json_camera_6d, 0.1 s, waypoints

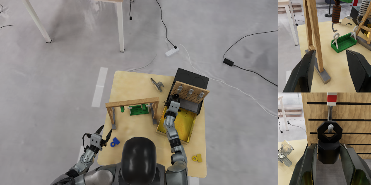R 216 29 1046, 31 -84 45, 95 29 -10, 28. L -166 189 912, 44 -72 54, 89 41 -17, 42. Camera 1073, 2 -42 -91
{"right": {"position": [0.216, 0.029, 1.046], "rotation": [0.043, -0.456, -0.889, 0.951, 0.292, -0.104], "gripper": 0.028}, "left": {"position": [-0.166, 0.189, 0.912], "rotation": [0.099, -0.559, -0.823, 0.894, 0.414, -0.174], "gripper": 0.042}}

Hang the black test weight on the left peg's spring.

{"right": {"position": [0.215, 0.032, 1.047], "rotation": [0.045, -0.471, -0.881, 0.951, 0.291, -0.107], "gripper": 0.042}, "left": {"position": [-0.166, 0.189, 0.912], "rotation": [0.098, -0.559, -0.824, 0.894, 0.413, -0.174], "gripper": 0.042}}
